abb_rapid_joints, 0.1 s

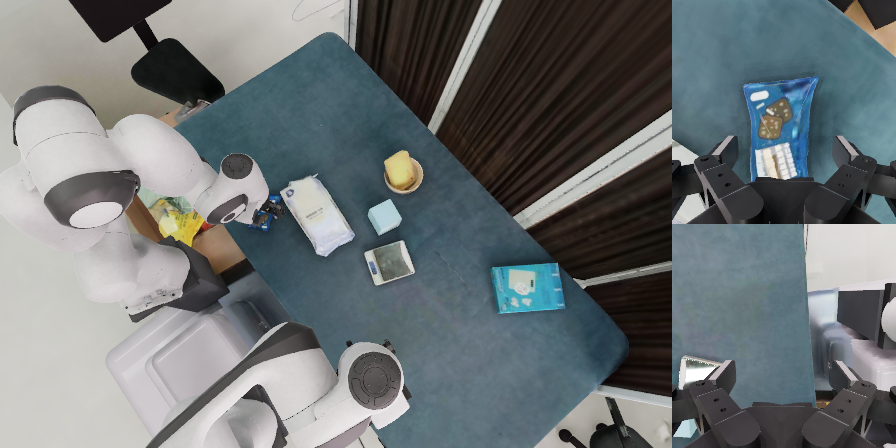R joints 0 -42 -1 -155 1 113 46, 323 -251 315, -1 2 -100, -100 3 1, 85. L joints -12 9 9 -167 -13 175 105, 329 252 23, 0 0 -100, -63 77 0, 85. Camera 311 -193 1189, 15 24 -96, 84 -54 0
T_ROB_R: MoveAbsJ [0.0,-41.7,-1.0,-154.8,0.6,112.6,45.5], vmax, fine, tool0;
T_ROB_R: g_MoveTo 85.0;
T_ROB_L: MoveAbsJ [-12.3,8.6,8.8,-166.8,-13.3,175.2,105.3], vmax, fine, tool0;
T_ROB_L: g_MoveTo 84.9;

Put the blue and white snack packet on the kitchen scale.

T_ROB_L: MoveAbsJ [-11.0,10.3,7.3,-165.5,-14.4,175.5,106.3], vmax, fine, tool0;
T_ROB_L: g_MoveTo 62.0;
